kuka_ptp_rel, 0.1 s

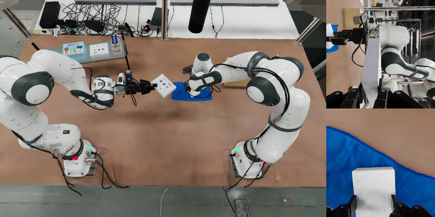R joints 43 24 -8 -127 6 151 4, 448 -212 40, -1 -1 -100, 44 -90 0, 59. L joints 4 7 -39 -150 -126 109 74, 331 56 264, 8 -100 0, 1 0 100, 25. Camera -204 25 1159, 40 -2 -91, 1 -100 2

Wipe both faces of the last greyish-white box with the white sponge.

R: PTP_REL {A1 0.17, A2 0.04, A3 -0.12, A4 0.09, A5 -0.21, A6 -0.07, A7 0.24}
R: GRIP(88.6)
L: PTP_REL {A1 0.41, A2 -0.78, A3 0.28, A4 -0.70, A5 -0.89, A6 -0.25, A7 0.01}
L: GRIP(0.1)
